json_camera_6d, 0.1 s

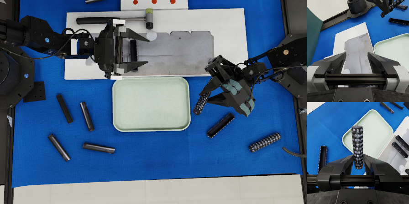R 142 -14 806, -64 37 67, -63 -75 -19, 20. L -28 -136 814, 93 -1 37, -7 98 18, 50. Camera 925, 0 -19 -98
{"right": {"position": [0.142, -0.014, 0.806], "rotation": [-0.435, 0.546, -0.716, -0.634, -0.751, -0.188], "gripper": 0.020}, "left": {"position": [-0.028, -0.136, 0.814], "rotation": [0.369, 0.196, -0.909, -0.068, 0.981, 0.184], "gripper": 0.050}}

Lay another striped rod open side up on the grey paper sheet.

{"right": {"position": [0.121, -0.027, 0.816], "rotation": [-0.450, 0.415, -0.791, -0.521, -0.841, -0.146], "gripper": 0.008}, "left": {"position": [-0.038, -0.128, 0.795], "rotation": [0.252, 0.073, -0.965, -0.009, 0.997, 0.074], "gripper": 0.050}}
